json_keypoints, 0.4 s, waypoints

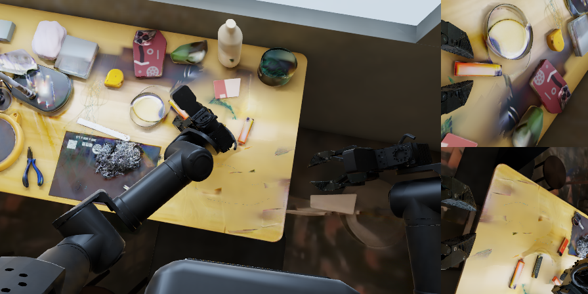R 310 -198 100, -17 56 -81, 96 29 0, 39. L 441 191 15, 38 48 -79, 79 -61 0, 39. Camera 179 31 928, 19 3 -98, 17 -98 0
{"right": {"points": [330.1, -265.4, 197.2, 281.2, -206.8, 99.9, 338.1, -189.8, 99.7]}, "left": {"points": [395.8, 133.1, 109.5, 464.2, 173.2, 14.7, 417.7, 209.3, 14.7]}}

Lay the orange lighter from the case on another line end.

{"right": {"points": [328.5, -144.5, 153.5, 273.5, -113.6, 49.4, 303.7, -86.6, 49.4]}, "left": {"points": [396.4, 132.4, 109.3, 449.4, 184.3, 14.5, 433.6, 196.5, 14.5]}}
